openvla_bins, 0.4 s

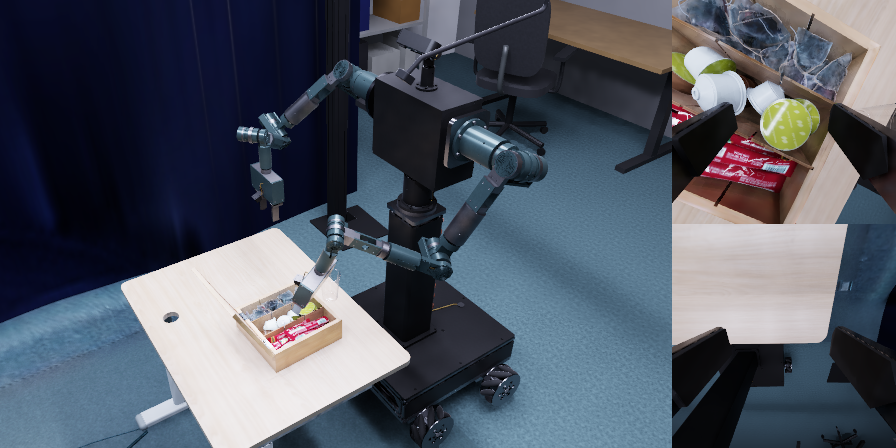R -229 -44 2086, 0 83 56, -55 -47 69, 79. L -95 226 1792, -33 62 71, 45 -56 69, 76. Camera 1300, 0 -83 -56

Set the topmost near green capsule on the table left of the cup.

128 128 128 128 128 128 255 130 139 136 129 128 127 209
